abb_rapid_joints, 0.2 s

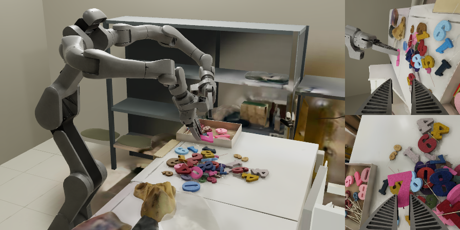R joints 41 -53 -99 -88 148 -50 -35, 578 -104 141, 22 40 -89, 11 -92 -39, 25. L joints -42 62 123 -76 31 -47 28, 573 105 184, 31 -88 -35, -12 33 -94, 44. Camera 1018 -1670 832, -32 88 -34, 94 34 0
T_ROB_R: MoveAbsJ [41.3,-52.9,-98.7,-88.1,148.1,-49.8,-35.4], vmax, fine, tool0;
T_ROB_R: g_MoveTo 24.8;
T_ROB_L: MoveAbsJ [-41.9,62.2,123.4,-76.4,30.8,-47.3,28.1], vmax, fine, tool0;
T_ROB_L: g_MoveTo 43.7;

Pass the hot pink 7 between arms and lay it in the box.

T_ROB_R: MoveAbsJ [41.3,-47.5,-96.4,-86.2,147.7,-51.8,-36.9], vmax, fine, tool0;
T_ROB_R: g_MoveTo 20.3;
T_ROB_L: MoveAbsJ [-41.1,60.5,123.1,-77.3,28.8,-45.0,27.2], vmax, fine, tool0;
T_ROB_L: g_MoveTo 45.1;
